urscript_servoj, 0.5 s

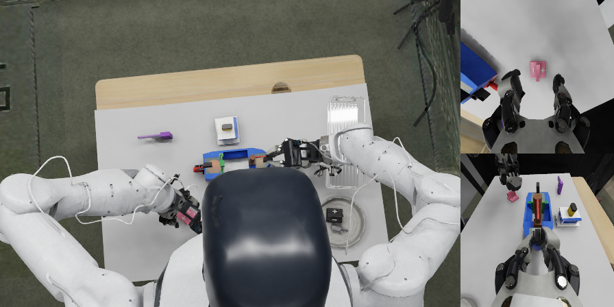R joints -42 -47 -3 -62 -73 -36 -43, 321 -95 99, -1 94 -34, 100 1 -1, 11. L joints 16 -50 35 -100 78 -32 -14, 200 147 62, -20 -26 -94, -76 65 -1, 60. Camera 93 29 1625, 16 -1 -99, -9 -100 0
servoj([-0.7263, -0.8185, -0.0474, -1.0872, -1.2774, -0.6247, -0.7495]) # right
rq_move(232) # right
servoj([0.2805, -0.8752, 0.6105, -1.7501, 1.3564, -0.5608, -0.2497]) # left
rq_move(128) # left

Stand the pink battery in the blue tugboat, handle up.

rq_move(255) # right
servoj([0.3298, -0.9258, 0.5977, -1.6833, 1.3796, -0.5745, -0.2403]) # left
rq_move(127) # left
